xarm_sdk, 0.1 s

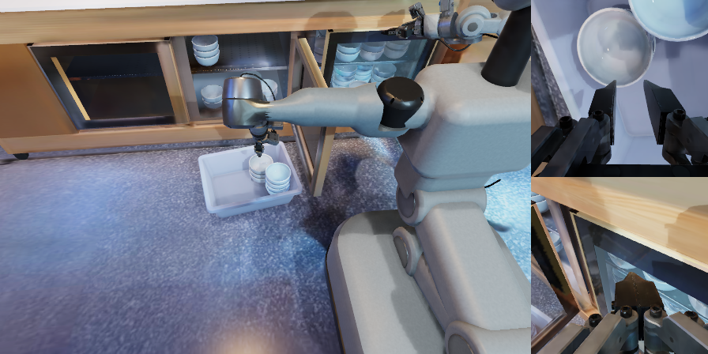R 574 6 625, 68 61 -41, 67 -74 0, 0. L 378 496 224, 25 -2 -97, -96 10 -25, 23. Camera -556 560 1198, 63 -6 -77, -10 -100 0
right.set_servo_cartesian([574.5, 5.5, 624.6, -179.8, -65.7, 41.8])
right.set_gripper_position(0)
left.set_servo_cartesian([377.5, 496.0, 223.6, -165.5, 0.1, -95.8])
left.set_gripper_position(191)

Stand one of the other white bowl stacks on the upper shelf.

right.set_servo_cartesian([574.5, 5.5, 624.4, -179.9, -65.7, 41.8])
left.set_servo_cartesian([370.7, 496.6, 203.8, -165.7, 0.3, -95.7])
left.set_gripper_position(198)
